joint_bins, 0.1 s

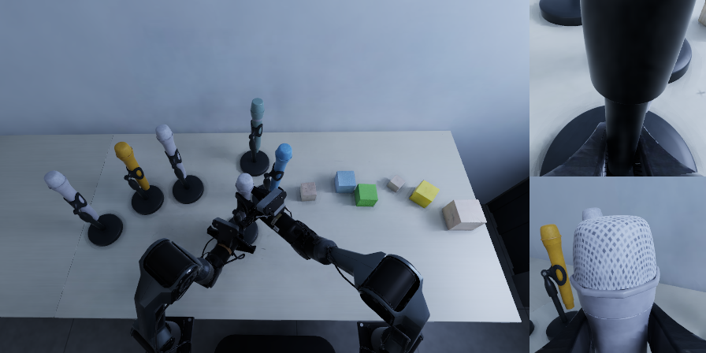R joints 48 111 -55 -4 -50 14, 363 90 228, 66 75 -1, 74 -64 -21, 38. L joints -37 116 -22 -12 -59 -2, 325 116 44, 80 -34 -49, -39 -92 0, 16. Camera 4 1 967, 48 4 -87, 2 -100 -3

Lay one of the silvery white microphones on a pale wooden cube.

127 123 125 126 136 130 0 128 128 128 128 128 128 0
